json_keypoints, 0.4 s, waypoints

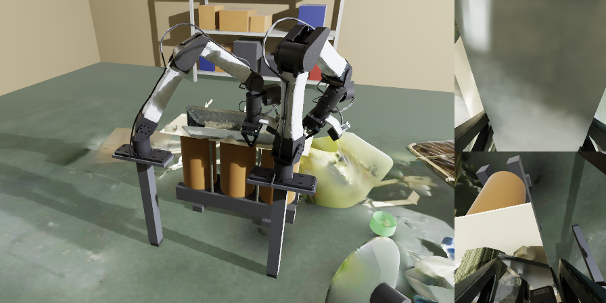R 219 -298 499, 8 37 -92, -97 25 1, 59. L 245 -96 439, 17 0 -99, -99 1 -17, 75. Camera -820 -340 986, 83 28 -49, 32 -95 0
{"right": {"points": [208.4, -342.5, 609.8, 256.9, -307.4, 498.6, 180.4, -287.9, 499.4]}, "left": {"points": [225.4, -96.4, 557.1, 198.6, -95.6, 430.8, 292.3, -96.2, 446.7]}}

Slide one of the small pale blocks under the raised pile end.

{"right": {"points": [208.7, -342.8, 609.2, 257.4, -308.0, 497.8, 179.8, -288.1, 498.8]}, "left": {"points": [220.1, -90.1, 552.4, 211.0, -87.1, 429.6, 265.9, -87.5, 438.1]}}
